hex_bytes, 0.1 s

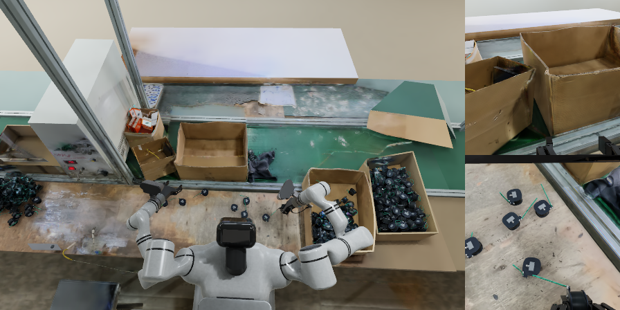R 255 1244 473, -24 96 15, 54 1 84, 23. L -302 1211 585, 24 60 77, 95 2 -31, 66. Camera 1323, 0 85 53, 100 0 0

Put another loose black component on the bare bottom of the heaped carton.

8158446D87D280A871FFF800800800800800800000
